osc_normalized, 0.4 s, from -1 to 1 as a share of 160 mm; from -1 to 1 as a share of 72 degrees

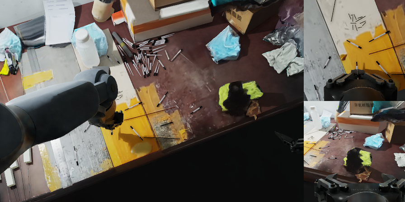R 300 -328 140, 78 23 -59, 27 -96 -2, 103. L 494 127 36, 3 -3 -100, -38 -93 1, 4. Camera 162 125 944, 38 -15 -92, -36 -93 0

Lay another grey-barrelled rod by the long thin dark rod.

[0.000, 0.000, 0.000, 0.000, 0.000, 0.000, -1.00, -0.022, -0.035, -0.088, 0.000, 0.000, 0.087, 1.00]
